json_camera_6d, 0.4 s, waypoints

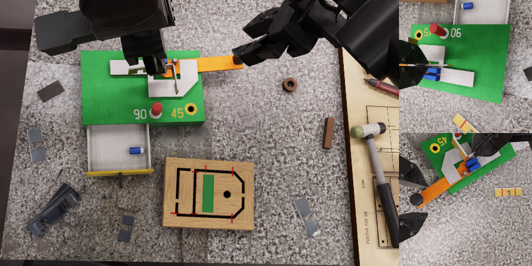R 78 -151 828, -47 5 88, 45 -84 29, 39. L -70 -114 814, 7 19 98, -19 -96 20, 2. Camera 866, 18 -23 -96
{"right": {"position": [0.078, -0.151, 0.828], "rotation": [-0.758, -0.537, -0.371, 0.453, -0.842, 0.292], "gripper": 0.039}, "left": {"position": [-0.070, -0.114, 0.814], "rotation": [-0.980, 0.197, 0.036, -0.186, -0.962, 0.201], "gripper": 0.002}}

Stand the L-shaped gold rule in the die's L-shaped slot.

{"right": {"position": [0.078, -0.150, 0.828], "rotation": [-0.756, -0.539, -0.370, 0.455, -0.840, 0.295], "gripper": 0.040}, "left": {"position": [-0.051, -0.053, 0.788], "rotation": [-0.801, 0.598, -0.030, -0.598, -0.796, 0.086], "gripper": 0.000}}
